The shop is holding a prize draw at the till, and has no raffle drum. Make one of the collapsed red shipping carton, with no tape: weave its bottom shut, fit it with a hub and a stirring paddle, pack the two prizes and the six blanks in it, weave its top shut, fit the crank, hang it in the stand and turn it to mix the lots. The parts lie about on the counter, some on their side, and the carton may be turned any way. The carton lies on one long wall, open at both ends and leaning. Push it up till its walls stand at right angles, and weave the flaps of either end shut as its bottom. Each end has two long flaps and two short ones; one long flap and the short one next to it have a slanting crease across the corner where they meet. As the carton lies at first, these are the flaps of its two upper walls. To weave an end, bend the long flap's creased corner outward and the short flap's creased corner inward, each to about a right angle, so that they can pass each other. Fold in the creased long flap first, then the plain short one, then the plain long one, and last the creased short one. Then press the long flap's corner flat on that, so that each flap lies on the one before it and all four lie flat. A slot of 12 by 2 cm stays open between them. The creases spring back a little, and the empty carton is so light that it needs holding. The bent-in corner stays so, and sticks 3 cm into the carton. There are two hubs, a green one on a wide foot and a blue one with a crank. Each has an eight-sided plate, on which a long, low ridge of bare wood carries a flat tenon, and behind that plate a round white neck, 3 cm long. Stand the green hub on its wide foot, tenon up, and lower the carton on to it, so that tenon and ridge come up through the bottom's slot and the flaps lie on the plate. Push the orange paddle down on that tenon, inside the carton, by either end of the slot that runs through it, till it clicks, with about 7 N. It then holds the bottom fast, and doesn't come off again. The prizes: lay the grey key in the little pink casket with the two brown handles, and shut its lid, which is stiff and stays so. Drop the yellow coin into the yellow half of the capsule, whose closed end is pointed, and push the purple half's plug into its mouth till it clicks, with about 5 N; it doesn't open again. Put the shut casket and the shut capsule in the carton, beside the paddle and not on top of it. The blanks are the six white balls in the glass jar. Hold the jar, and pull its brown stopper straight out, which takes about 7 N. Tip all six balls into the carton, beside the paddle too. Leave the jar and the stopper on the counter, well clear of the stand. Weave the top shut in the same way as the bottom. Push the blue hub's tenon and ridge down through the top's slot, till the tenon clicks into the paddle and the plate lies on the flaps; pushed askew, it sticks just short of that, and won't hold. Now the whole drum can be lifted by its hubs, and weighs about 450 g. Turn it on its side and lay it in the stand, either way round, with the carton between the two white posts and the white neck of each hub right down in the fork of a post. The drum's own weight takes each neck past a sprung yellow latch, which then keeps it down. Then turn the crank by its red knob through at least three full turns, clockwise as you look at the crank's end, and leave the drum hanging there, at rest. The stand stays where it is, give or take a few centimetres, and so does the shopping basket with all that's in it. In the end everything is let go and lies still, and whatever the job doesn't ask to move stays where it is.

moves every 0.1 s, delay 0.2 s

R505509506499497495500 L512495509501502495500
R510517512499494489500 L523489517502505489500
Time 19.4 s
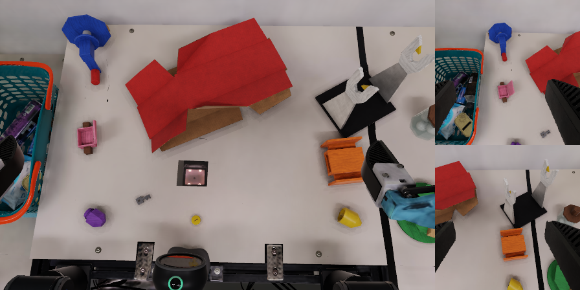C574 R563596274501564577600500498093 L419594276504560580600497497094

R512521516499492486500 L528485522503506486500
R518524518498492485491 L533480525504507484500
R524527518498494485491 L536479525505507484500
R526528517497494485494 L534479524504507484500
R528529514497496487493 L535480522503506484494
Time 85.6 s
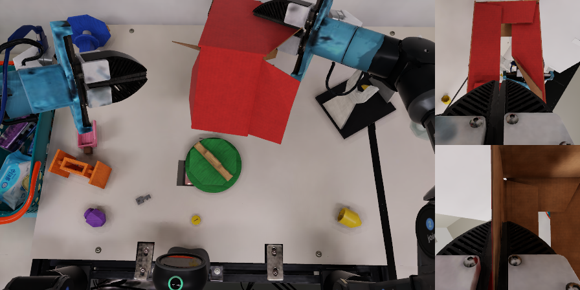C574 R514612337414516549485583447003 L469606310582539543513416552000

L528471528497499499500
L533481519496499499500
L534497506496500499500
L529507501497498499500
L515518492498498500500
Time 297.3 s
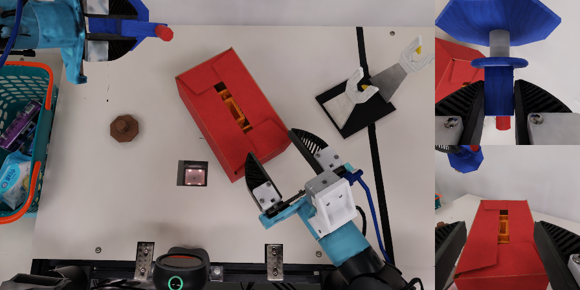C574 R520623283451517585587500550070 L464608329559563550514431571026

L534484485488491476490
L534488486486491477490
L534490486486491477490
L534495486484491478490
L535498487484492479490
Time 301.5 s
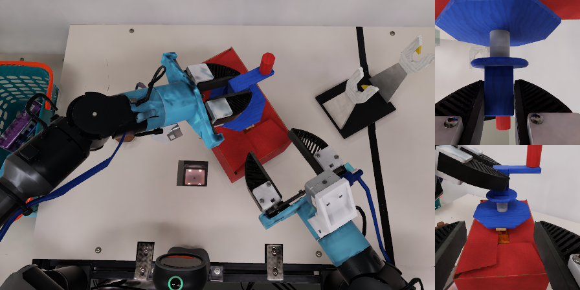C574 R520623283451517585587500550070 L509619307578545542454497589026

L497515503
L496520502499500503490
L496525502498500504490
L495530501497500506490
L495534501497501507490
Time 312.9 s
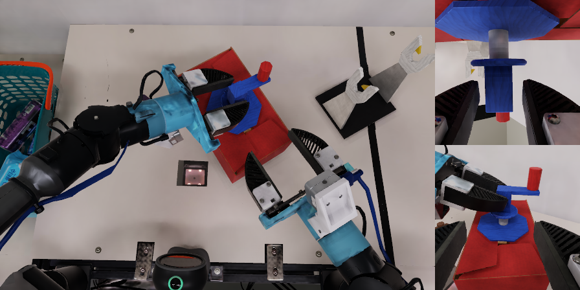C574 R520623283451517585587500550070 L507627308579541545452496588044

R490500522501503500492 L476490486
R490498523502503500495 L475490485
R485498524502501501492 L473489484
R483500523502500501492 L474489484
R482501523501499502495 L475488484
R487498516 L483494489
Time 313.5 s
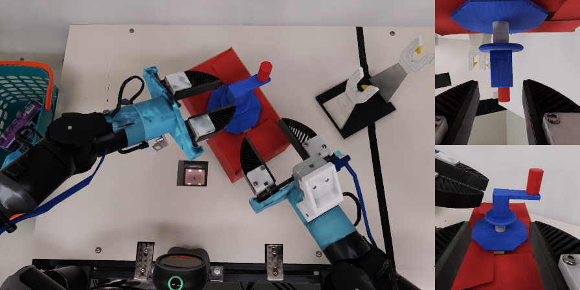C574 R517624290453517587588499548057 L500622304579540546452496587044

R493496509 L486495490498501502500
R497495505 L488496491498500502500
R499496503 L488495491
R499496503 L489495494
R499497503 L490496495
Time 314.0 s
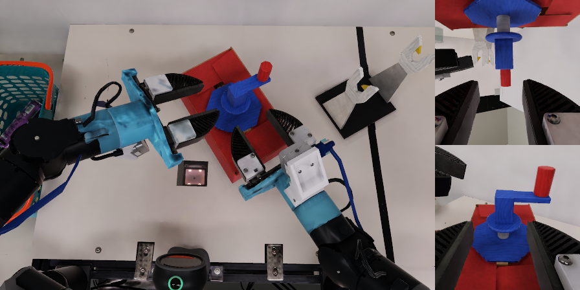C574 R513626294452517586587500549055 L494617300580540545452496588044

R499497503 L491496496
R499498502 L491496496
L492495496
L493495496
L495496498
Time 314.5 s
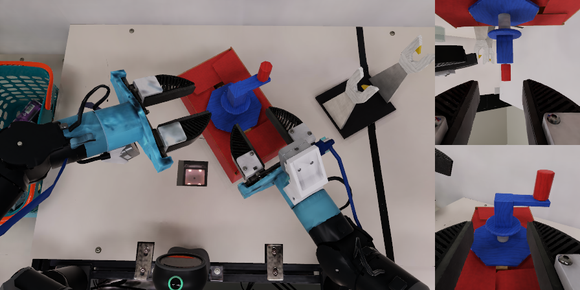C574 R513625295452516586588500548055 L491614298579541545452496588044

L496498499
L497499500
L497499500
L497500501
L497499501
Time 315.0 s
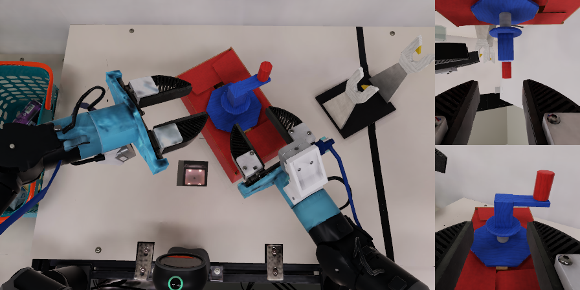C574 R513625295452516586588500548055 L490613297579541545452496588044

L498499500
hold
hold
hold
hold
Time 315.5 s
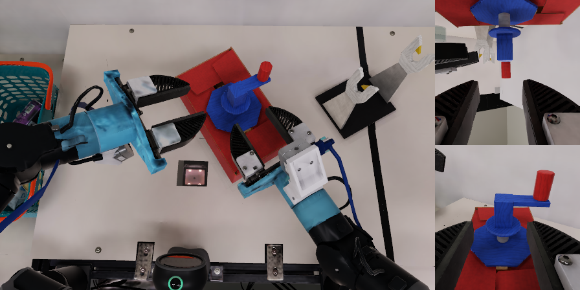C574 R513625295452516586588500548055 L489613297579541545452496588044

R493502513498501502488
R487504526497501504488
R487504528497501504493
R488502524499500503500
R489502520
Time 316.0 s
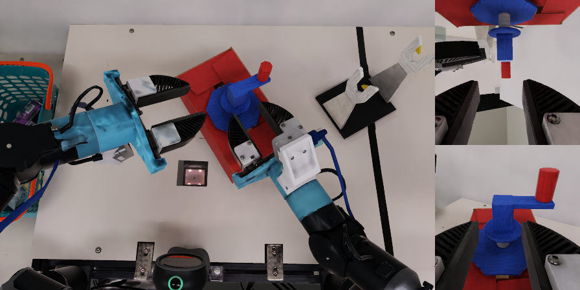C574 R510626300453518586588503547043 L489613297579541545452496588044

R491502518
R492502517
R496501511
R498500506
R500499502
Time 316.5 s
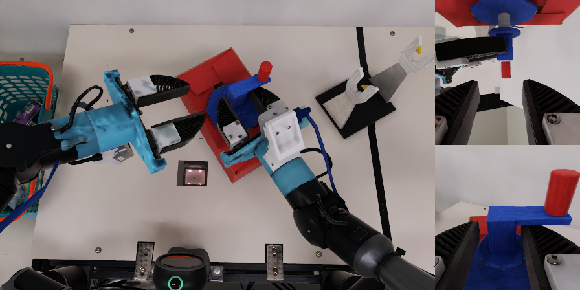C574 R506628308453518586588505547043 L489613297579541545452496588044

hold
R501499501500500501460
R501499500500500501460
R501499500500500501472
R501500500501500500475
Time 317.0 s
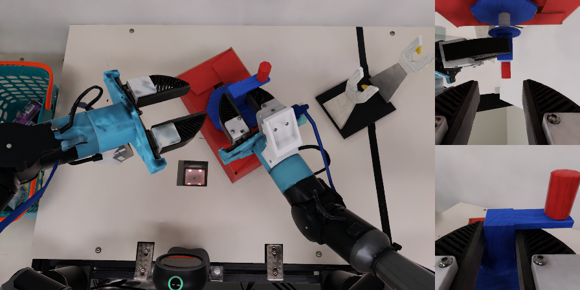C574 R506628309452517586588505547027 L489613297579541545452496588044

R501500500500500500475
R501500500500500500475
R501493499
R501487499
R500481499
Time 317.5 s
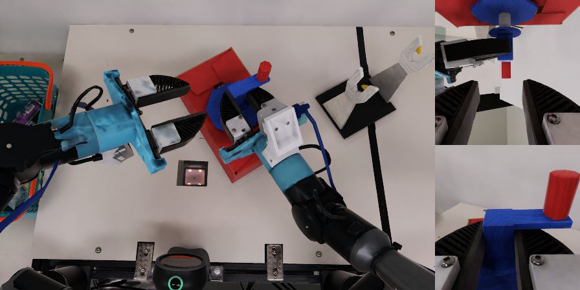C574 R506628309452517586588506547026 L489613297579541545452496588044

R500476500
R501476501
R500478501503501503490
R500479502505501503490
R500478502505501503490
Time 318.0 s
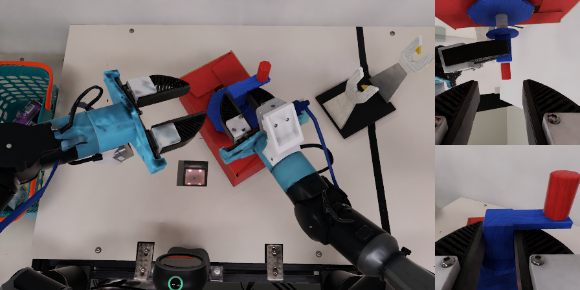C574 R506627308452523585588505548026 L489613297579541545452496588044

R500478502505501503490
R499479502505500503490
R499480502505500503490
R499482502505500503490
R499485501504500502490
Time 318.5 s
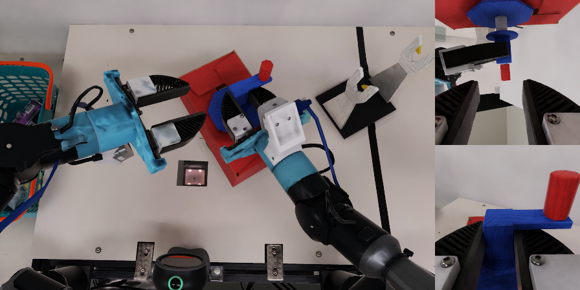C574 R506626309453523585588506547026 L489613297579541545452496588044

R499490501503500502490
R500494501
R500497501
hold
hold
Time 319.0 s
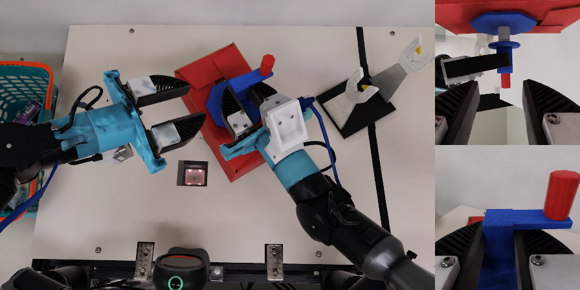C574 R506622309453518586588506547026 L489613297579541545452496588044

hold
hold
hold
hold
hold
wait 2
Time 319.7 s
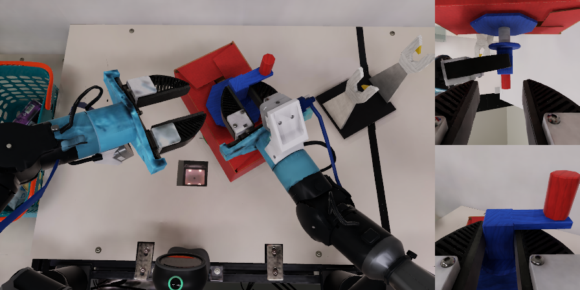C574 R506622309453518586588506547026 L489613297579541545452496588044

hold
hold
hold
hold
hold
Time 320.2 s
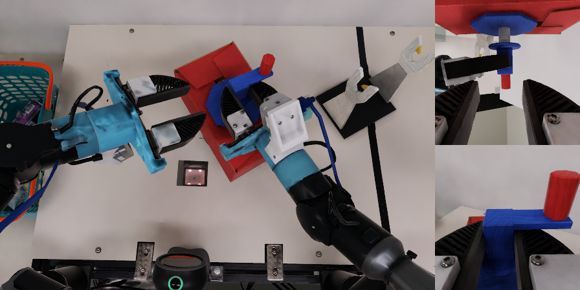C574 R506622309453518586588506547026 L489613297579541545452496588044

hold
R505486503506500499490
R509472506511500497490
R513461508515501497490
R515453508518501496490
R517451507519501495490
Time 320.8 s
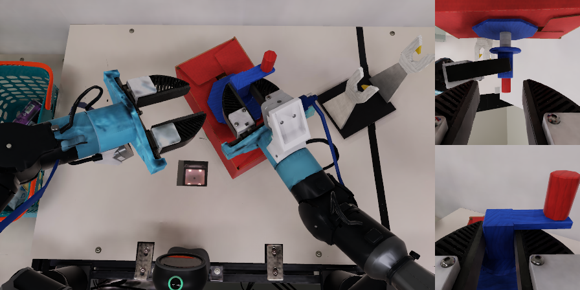C574 R507619310452514587588502548026 L489613297579541545452496588044

R516456505518501494490
R517457503518501493490
R518456502518502492490
R515463501515502493490
R516461499517502491490
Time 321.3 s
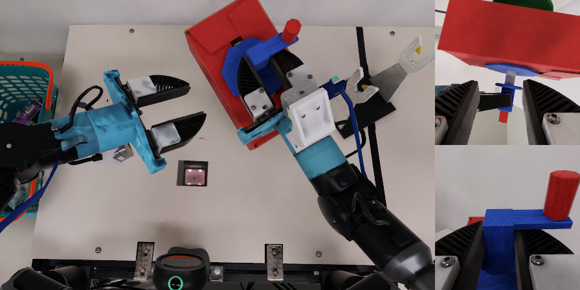C574 R513602313453498588588484546026 L489613297579541545452496588044

R518459498519503489490
R514468498515502491490
R513471497514502491490 L513504508503499503500
R513474496513503491490 L525508515506497505500
R514474496513503490490 L533512521508495507500
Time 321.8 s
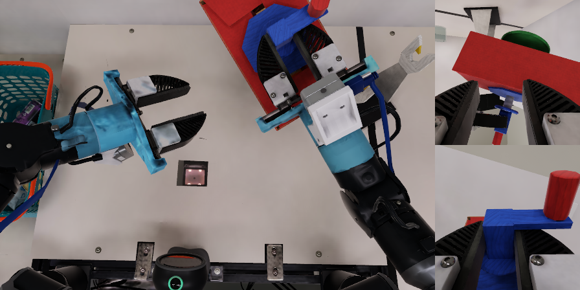C574 R519589313454485588585465539026 L489613297579541545452496588044

R515473495514504488490 L536514523511493508500
R516473495515504486490 L537513522514493508500
R513477495513504487490 L532510519513494507500
R514479495513504485490 L532507515516495507500
R516481495514505482490 L534503513519496507500
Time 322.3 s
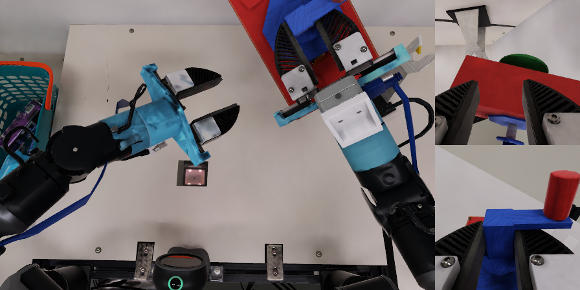C574 R524581312454479586580448530026 L503617303573542554450480584044

R518484496514506479490 L532501509521496508506
R513488497510505484490 L522500506517498505506
R513491497509505484490 L522498504518500504500
R515496498508506482490 L524494501521501504500
R519499500509508478490 L527493498524502505500
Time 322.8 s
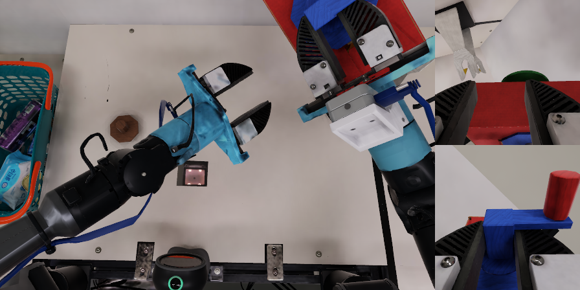C574 R529576311452477584567428518026 L515618306568535565450457575049

R522504502508509475490 L525491495525503505500
R523507503506509474490 L523490494526504506500
R526513504504509473490 L520491492526505507500
R528517505502509473490 L518493490526505507500
R531523506500510474490 L516496488525506508500
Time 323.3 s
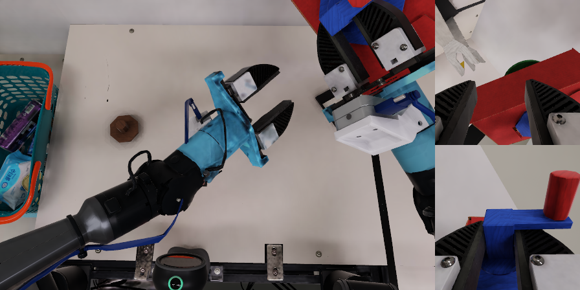C574 R535578311451484586544411509026 L525615305569519570456435561049

R534526508499510474490 L514498487525507508500
R538529508497511476490 L511500486524507509505
R540530508496511476490 L510502486523507509505
R534524508497510482490 L507502488517506507500
R534523507496509484490 L505504489515506507500
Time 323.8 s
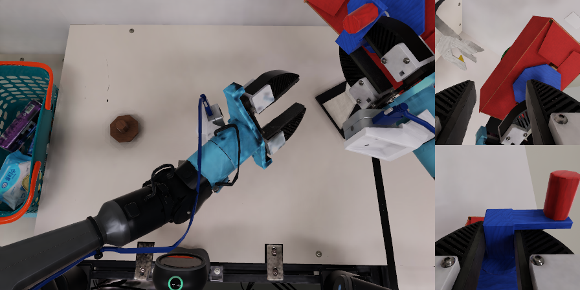C574 R544588311453503588513401510026 L530613302574504567467415541052

R534522507496509486490 L503505491514505507500
R535522508496509486490 L502506493513505507500
R533519509497509488490 L501506494512504506500
R527511509499509492490 L499510493514505508500
R522503509502508495490 L498512492516506509500
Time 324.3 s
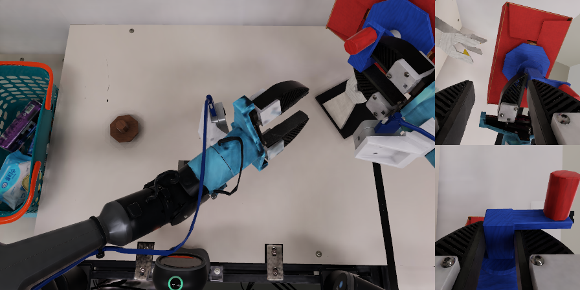C574 R551598310458519589495402519026 L532613298579499561478407528054

R519498509503508496490 L498512493514505509500
R519498509503508497490 L497511494512505507500
R519498509503508497490 L497510495510504506500
R519498509503508497490 L496510495509504506500
R517498508503507497490 L496510495509504506500
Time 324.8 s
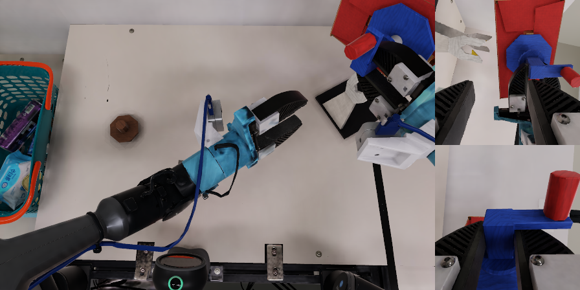C574 R553601310459522588491403521026 L531616296583499555489402514054

R515499507502506498490 L496510495509504506500
R510500505501504499490 L497507495508503504500
R505500502 L499504496505502502500
L500501496504501501500
L500501497503501500500
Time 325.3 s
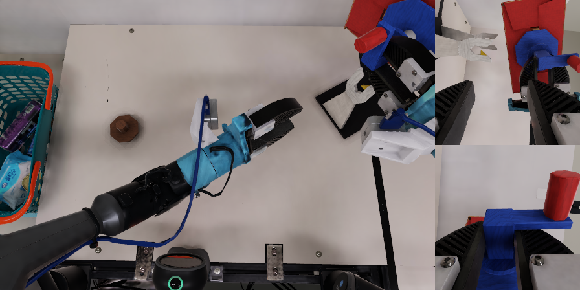C574 R557600312465521591490402518026 L529619295586500552497400506054

L500501498
L499501498
L500502498
L500502499
L500502499
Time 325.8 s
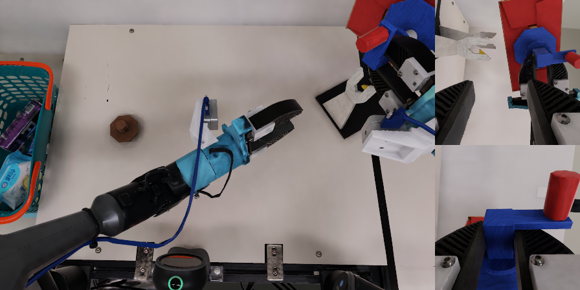C574 R558600312466521592490402519026 L529619295586499551496400504054

hold
hold
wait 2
R500512499499501500490
R500524499499501499490
R500534499499501498490
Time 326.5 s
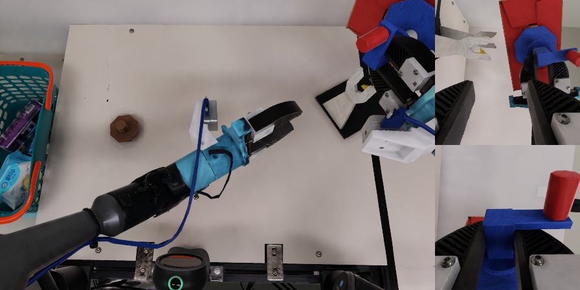C574 R558600312466521592490402518026 L529619294586499551497400503054

R501538499
R499536498499501499490
R496532497
R493527497
R491525497
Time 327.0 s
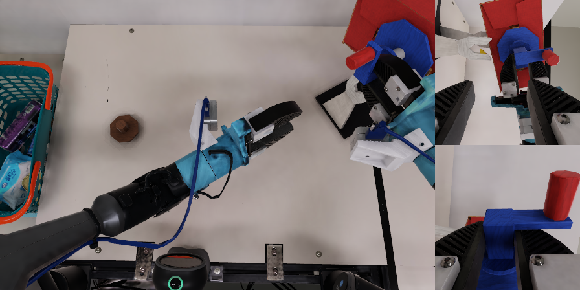C574 R559612312469523592488403520026 L529619294586499551497400503054

R492523497
R492523498
R493522498
R492521498
R491520498501497501490
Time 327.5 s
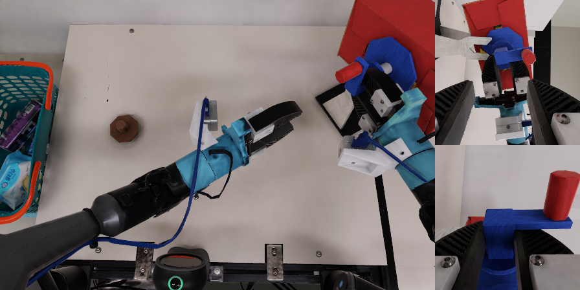C574 R559622312471524593487403521026 L529619294586499551497400503054

R489520497502496501490
R490522497502496501490
R491520497502496502490
R491519497501497504490
R492515496499498504490
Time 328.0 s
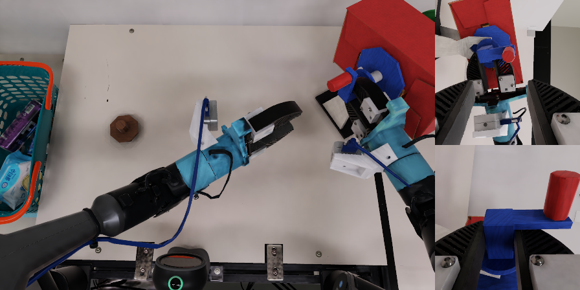C574 R559630312471523593484403519026 L529619294586499551497400503054

R493511496500498504490
R493509496500498504490
R492511495500498504490
R492510495501498504490
R493509496501498504490
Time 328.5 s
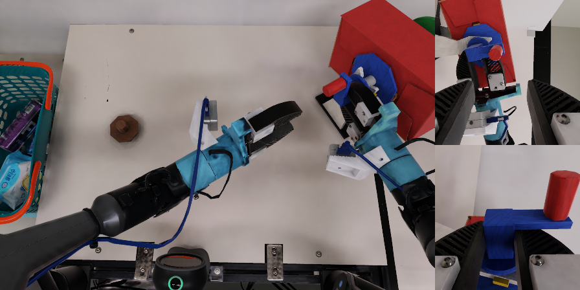C574 R559635313471524593484403520026 L529619294586499551497400503054

R492506496501498504490
R492504495501498504490
R492504495500497503490
R492504495500497503490
R492504495500497503490
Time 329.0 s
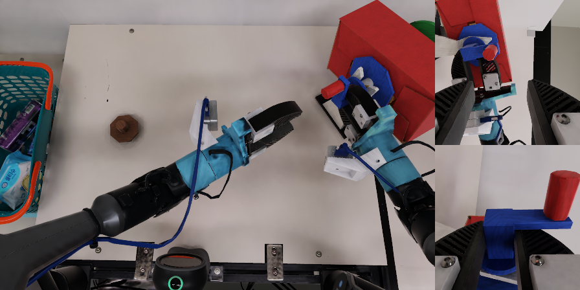C574 R559637313471523593485403519026 L529619294586499551497400503054

R492504495500498503490
R493504495500498503490
R493504496499498502490
R494504496
R496504497
